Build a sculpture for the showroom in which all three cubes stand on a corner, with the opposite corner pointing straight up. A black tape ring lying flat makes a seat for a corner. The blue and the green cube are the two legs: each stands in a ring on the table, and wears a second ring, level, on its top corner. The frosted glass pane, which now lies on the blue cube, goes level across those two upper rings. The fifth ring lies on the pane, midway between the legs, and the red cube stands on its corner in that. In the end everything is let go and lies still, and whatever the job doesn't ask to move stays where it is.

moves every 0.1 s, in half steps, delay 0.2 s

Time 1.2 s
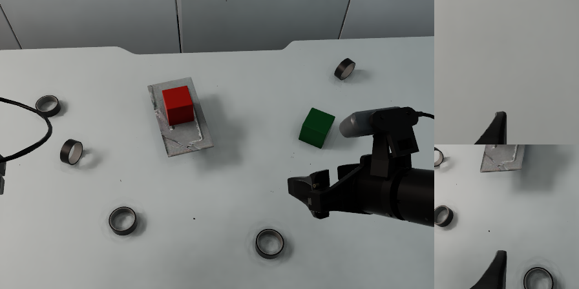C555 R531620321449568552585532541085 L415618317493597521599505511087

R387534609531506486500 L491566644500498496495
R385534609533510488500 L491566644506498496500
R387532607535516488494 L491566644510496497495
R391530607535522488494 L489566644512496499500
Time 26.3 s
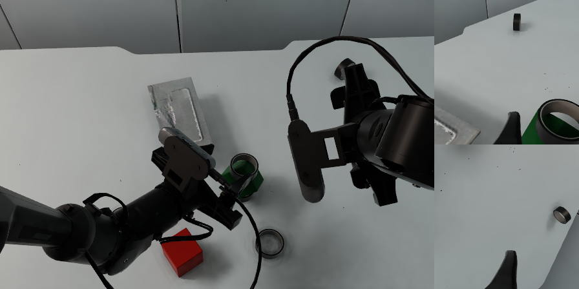C555 R546610333510578562474442577074 L502633335564533570574501432071

R425540545494542538506 L378446462498480500500
R402554556493552548500 L388454463498480502500
R386560563492560556506 L416470468496486502500
R380562564492562560500 L438482474496490502500
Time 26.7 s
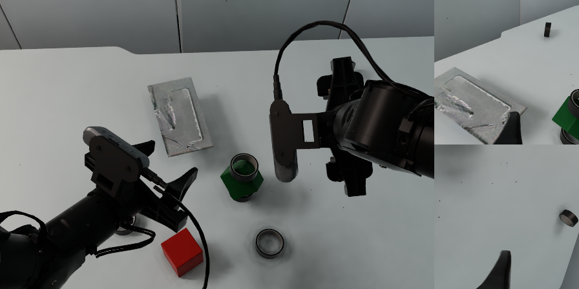C555 R539614338510580559494442581081 L481621329555531578582501442071

R376562564492562560505 L465496482496496502500
R376562564492562560500 L483502487
R376560564492562560505 L493506489
R374560564492562560500 L497506492
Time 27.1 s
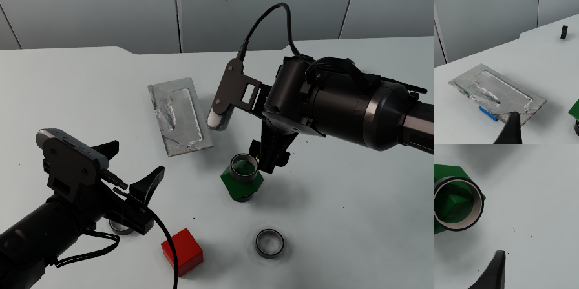C555 R521624350506585553540450577088 L472617326550531581585502447071

R376560562492562560506 L495508492
R376560562492560560505 L495508492
R384556554492554556505 L496506494
R393550549493550550500 L498502496
